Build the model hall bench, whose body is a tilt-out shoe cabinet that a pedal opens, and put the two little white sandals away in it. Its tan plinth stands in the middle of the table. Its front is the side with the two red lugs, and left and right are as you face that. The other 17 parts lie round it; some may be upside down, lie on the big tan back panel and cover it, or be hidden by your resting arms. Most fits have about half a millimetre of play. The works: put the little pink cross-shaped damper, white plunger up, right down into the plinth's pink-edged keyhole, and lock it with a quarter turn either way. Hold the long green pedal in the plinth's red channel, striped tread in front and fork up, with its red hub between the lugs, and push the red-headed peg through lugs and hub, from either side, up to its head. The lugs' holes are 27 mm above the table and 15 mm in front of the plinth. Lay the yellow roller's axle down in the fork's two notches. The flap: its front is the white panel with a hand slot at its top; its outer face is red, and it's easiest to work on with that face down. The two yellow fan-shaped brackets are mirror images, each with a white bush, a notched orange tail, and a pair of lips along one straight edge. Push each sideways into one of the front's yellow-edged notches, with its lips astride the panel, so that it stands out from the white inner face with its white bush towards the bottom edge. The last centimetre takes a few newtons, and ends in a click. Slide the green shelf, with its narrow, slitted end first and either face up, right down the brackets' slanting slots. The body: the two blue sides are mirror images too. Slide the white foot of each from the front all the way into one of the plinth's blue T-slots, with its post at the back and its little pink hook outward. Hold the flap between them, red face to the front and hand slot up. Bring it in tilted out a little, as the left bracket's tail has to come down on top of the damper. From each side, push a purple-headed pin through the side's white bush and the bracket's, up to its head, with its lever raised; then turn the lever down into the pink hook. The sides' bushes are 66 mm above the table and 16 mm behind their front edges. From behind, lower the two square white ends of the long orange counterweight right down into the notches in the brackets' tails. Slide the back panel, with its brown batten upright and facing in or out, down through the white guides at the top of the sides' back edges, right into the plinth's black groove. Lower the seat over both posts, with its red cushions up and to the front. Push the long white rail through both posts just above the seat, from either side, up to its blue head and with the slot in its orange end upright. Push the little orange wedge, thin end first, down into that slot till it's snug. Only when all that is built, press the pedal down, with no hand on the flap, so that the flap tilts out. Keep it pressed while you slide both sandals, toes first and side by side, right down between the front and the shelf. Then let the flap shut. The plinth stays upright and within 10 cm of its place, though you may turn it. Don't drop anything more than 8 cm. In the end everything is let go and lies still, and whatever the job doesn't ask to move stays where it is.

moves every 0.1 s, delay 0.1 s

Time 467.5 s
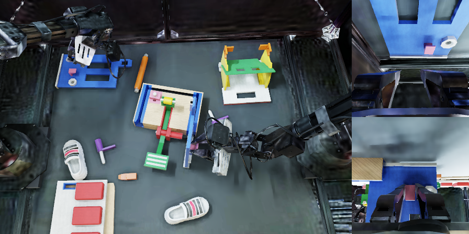C567 R509695308415550517481501402015 L410692387432573504504498600028

R500501502 L494505500498500503500
R500500503 L495505500499500503500
R500500503 L495505500499500503500
R500500503 L495505500499500503500
R500500503 L495505500498500503500
R500500503 L495505500498500504500
R500500503 L494505500498500504500
R500500503 L495505500499500503500
R501501503 L495505501499500503500
R500500503 L495505500499500503500
R500500503 L495506500499500503500
R500500503 L495505500498500503500
R500501503 L495505500498500504500
R500500502 L495505500499500504500
R500501503 L495505500499500503500
R500500503 L495505500498500503500
R500500503 L495505500498500503500
R500500503 L495505500499500503500
R500500502 L495505500499500503500
R500500503 L494506499498500504500
R501501503 L495505500498500504500
R503502505499502499490 L495505500499500503500
R507505508 L495505500499500503500
R507504511 L495505500498500503500
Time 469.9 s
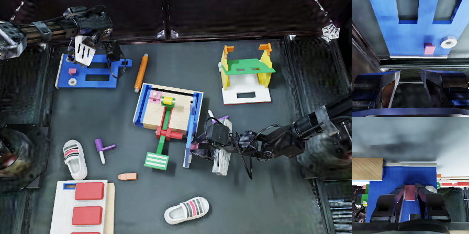C567 R509695308415550517481501402015 L410692387432573504504498600028

R507504514 L495505500498500504500
R507504518500502498490 L495505500498499504500
R507503519500503498490 L495505500499500503500
R507503519500504498490 L495506500499500503500
R506503516500503499490 L495506501499500503500
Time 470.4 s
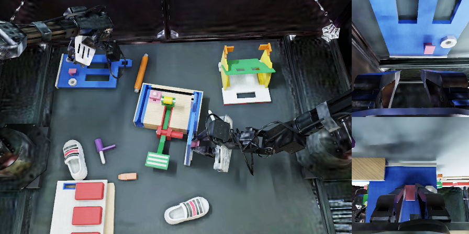C567 R510695311415551516481500402016 L409692387432573504504498600028

R505503508 L495505500498500503500
R501500503 L495504500499500503500
R498498501500500501490 L495505500499500503500
L495504500499500503500
L495505500498500504500
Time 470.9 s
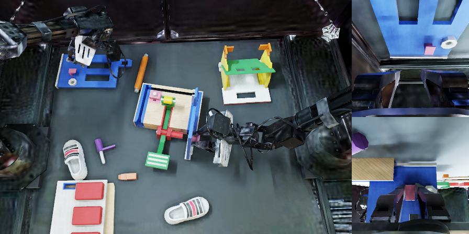C567 R510695314416551518480500402015 L410692387432574504504498600028

L495504500499500504500
L495505500499500503500
L495505500498500503500
L495505500498500503500
L495505500499500503500
L495505500499500503500
L495505500498500504500
L495505500498500504500
L495505499499500503500
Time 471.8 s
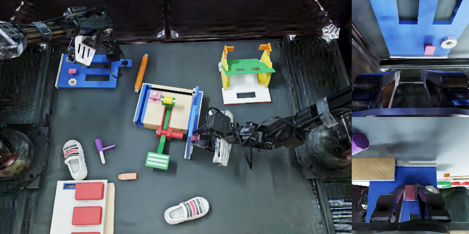C567 R510695315415550518479500402015 L410692387432573504504498600028

L496505500499500503500
L495505500498500503500
L495505500498500504500
L495505500498500504500
L495505500499500503500
L496505500499500503500
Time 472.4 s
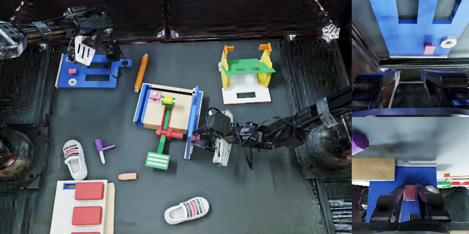C567 R510695315415550518479500402015 L409692387432573504504498600028

L495505501499500503500
L495505500498500503500
L495505500498500503500
L495505500499500503500
L495505500499500503500
L495504501499500503500
L494505500498500504500
L495505500498500503500
R500500500500500500514 L495505500499500504500
R500500500500500500508 L494505500499500503500
R500500500500500500505 L495505500498500503500
L495505500498500503500
R501501502 L495505500498500504500
L495505500499500503500
L495505500499500503500
R501501502 L494505500499500503500
R501501502 L495505500498500504500
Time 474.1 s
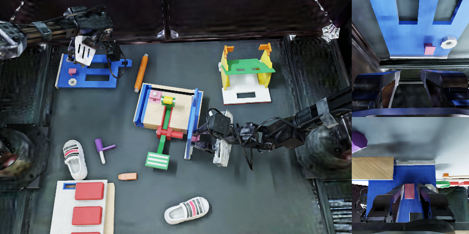C567 R510695314415550517480500402023 L410692387432574504504498600028

R501501502 L494504500498500504500
L495505500499500503500
L495505500499500503500
R501501502 L495505500498500503500
L495504500499500503500
L495505500498500504500
L494504500499500504500
L495504500499500504500
L495506500498500503500
L495505500498500503500
L495505500499500503500
L495505500499500503500
L495505500498500503500
L495505500498500503500
L495505500499500503500
L495505500499500503500
L495505500498500503500
L495504500498500504500
L494505500498500504500
L495505500499500503500
L494505500499500503500
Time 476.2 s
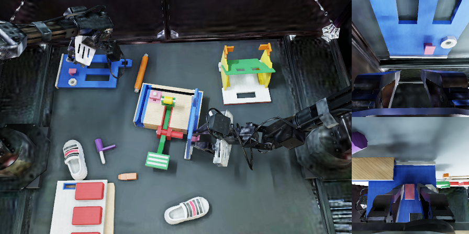C567 R510695314415550517480500402023 L410692387432573504504498600028

L495505500499500503500
L494505500498500504500
L495504500499500504500
R503502503500500499500 L495505500499500503500
R506504506500501498500 L495505500499500503500
R506503510 L495505500498500503500
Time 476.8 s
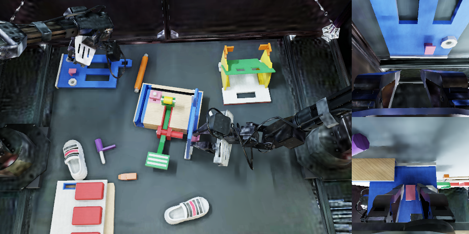C567 R511696315416551518480501402023 L410692387432573504504498600028

R504501511 L494505500498500504500
R503500512500500500500 L495505500498500504500
R503499513 L495505500499500503500
R503499510 L495505500499499503500
R498496503501499501500 L495505501499500503500
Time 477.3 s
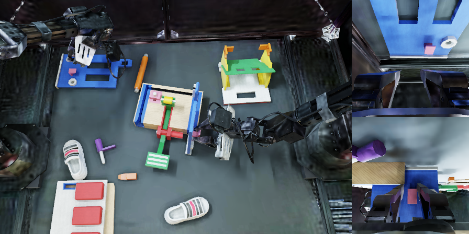C567 R512697319417552518479501402023 L410692387432573504504498600028

R494493500 L495505500498500503500
R495493500 L495505500498500503500
R495492500 L495505500499500503500
R494492500500499503500 L495505500499500503500
R494492500500500503500 L495504500499500503500
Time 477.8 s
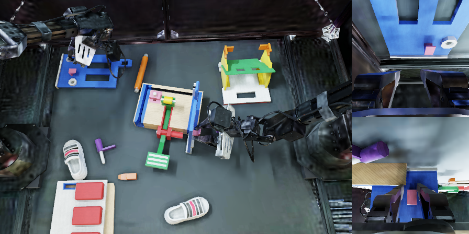C567 R513697320417553518480501402023 L410692387432574504504498600028

R494492501500500503500 L494504500499500504500
R494493500501500503500 L495504500498500504500
R494492500501500503500 L494505500498500504500
R495493500 L495505500499500503500
R495494499 L496505500499500503500
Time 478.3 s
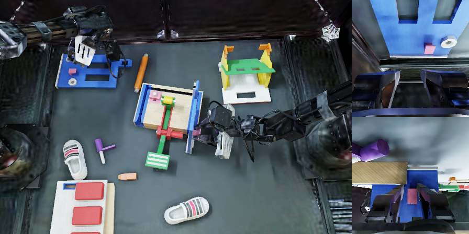C567 R512697320417552518480501402023 L409691387432573504504498600028

R495494500 L496506500498500503500
R495494500 L495505500498500503500
R495494499 L495505500499500503500
R495494499 L495505500499500503500
R495494499 L495505500498500503500
R495494500 L495504501499500503500
R495493500 L495505500499500503500
R495494499 L495505500498500503500
R495495499 L494505500499499503500
R495494499 L495505500499500503500
R495494499 L495504500499500503500
R494493499 L494505500498500504500
R496494499 L495504500498500504500
R497496499 L495505499499500503500
R499498499 L495505501499500503500
R499498499 L495505500498500503500
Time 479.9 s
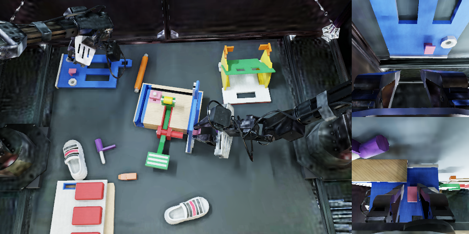C567 R512696320416551518480501402023 L409691387432573504504498600028

R499498499 L495505500498500503500
R502499501 L495505500499500503500
R505500505499500500500 L495504500499500504500
R506500510 L495505500498500504500
R508501515 L495505500498500504500
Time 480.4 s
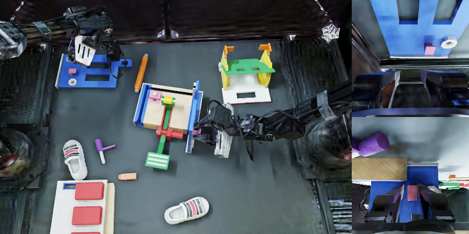C567 R511695321415550518480501402023 L410692387432573504504498600028

R508503517 L495505500499500503500
R508503517 L495506500499500503500
R508503516 L496505500499500503500
R508503516 L495505500498500503500
R508502516 L494505500498500504500
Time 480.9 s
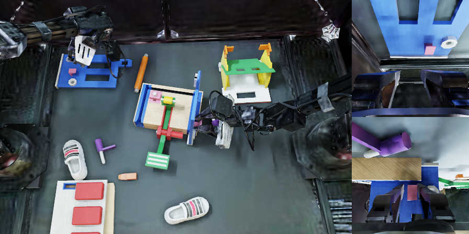C567 R513695327415550518480501402023 L410692387432573504504498600028

R508502515 L495505500499500503500
R507502510 L495505500499499503500
R504501509 L496505500498500503500
R503500507 L495505500498500504500
R502499509500501500500 L495505500499500503500
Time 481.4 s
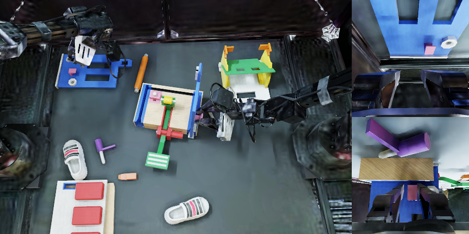C567 R514695333416551517481501402023 L410692387432573504504498600028

R501499509 L495505500499500503500
R500499509 L495506500498500503500
R500500509 L494505500498500504500
R500501505 L495505500499500503500
R500501501499500500500 L495505500498500503500
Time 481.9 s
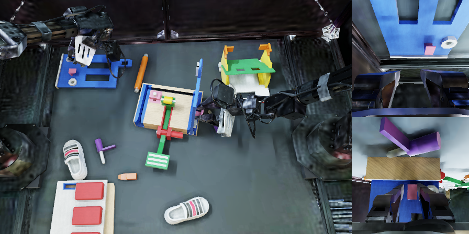C567 R514695335415550518481502402023 L410692387432573504504498600028

L494505500498500504500
L494505499498499504500
L495505500499500503500
L495505500499500503500
R500502501 L495505500499500503500
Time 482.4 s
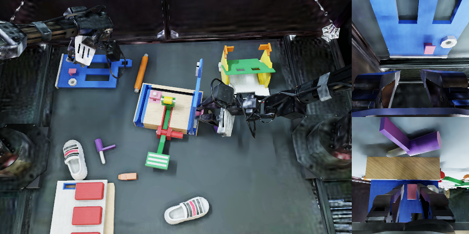C567 R514695335415550517481501402023 L410692387432573504504498600028

R500502501 L495505500498500504500
L495504500499500503500
L495505500498500503500
L495505500498500503500
L495505500498500503500
L495505500499500503500
L495505500499500503500
L495505500499500503500
L495505500498500504500
L494505500498500504500
L495505500499500503500
L495505500499500503500
L494505500498500504500
L494504500498500504500
L495505500499500503500
L495505500499500503500
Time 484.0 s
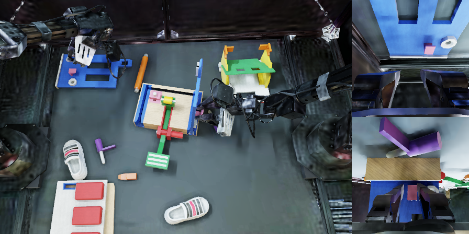C567 R514695335415550517481501402023 L410692387432573504504498600028

L495505500499500503500
L494505500498500504500
L495505500498500503500
L495505500499500503500
R500500500500500500507 L494505500499500503500
R500500500500500500507 L495505500499500503500
L495505500498500504500
R500500498 L495504500499500503500
R499499498 L494505500499500503500
L495505500499500503500
R499499498 L494505500498500504500
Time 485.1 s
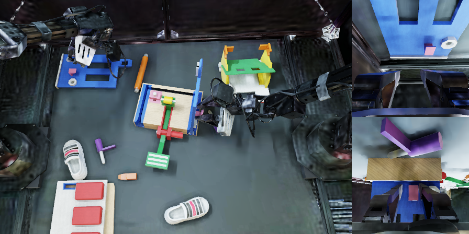C567 R514695336416550518480501402029 L410692387432574504504498600028

R499500497 L495504500498500504500
R499499498 L494505500498500504500
R500500497 L495505500499500503500
R500500497 L495505500499500503500
R500499497 L494505500498500504500
R500500497 L494505500498500503500
R499500498 L495505500498500503500
R499499498 L495505500499500504500
R499498498 L495505500499500503500
R499499497 L495505500499500503500
R500499497 L495505500498500503500
R500499497 L495504500499500503500
R500499497 L495505500499500503500
R499499497 L494505500498499504500
R500499497 L495505500498500503500
R500500497 L495505500498500504500
